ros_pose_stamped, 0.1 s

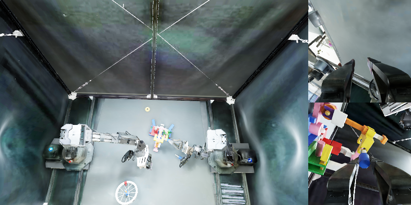R 79 -120 119, 28 96 2, -45 11 89, 17. L -78 -2 107, -53 -36 -77, 84 -9 -53, 22. Camera -202 5 1269, 43 -2 -90, 2 -100 3
right_pose: {position: {x: 0.0791, y: -0.1195, z: 0.1192}, orientation: {x: -0.070, y: 0.695, z: 0.664, w: 0.265}}
right_gripper: {position: 0.0168}
left_pose: {position: {x: -0.0780, y: -0.0024, z: 0.1066}, orientation: {x: -0.658, y: -0.673, z: 0.332, w: 0.067}}
left_gripper: {position: 0.0215}

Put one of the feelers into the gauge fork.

right_pose: {position: {x: 0.0794, y: -0.1193, z: 0.1195}, orientation: {x: -0.070, y: 0.694, z: 0.666, w: 0.265}}
right_gripper: {position: 0.0000}
left_pose: {position: {x: -0.0780, y: -0.0024, z: 0.1065}, orientation: {x: -0.658, y: -0.672, z: 0.331, w: 0.067}}
left_gripper: {position: 0.0222}
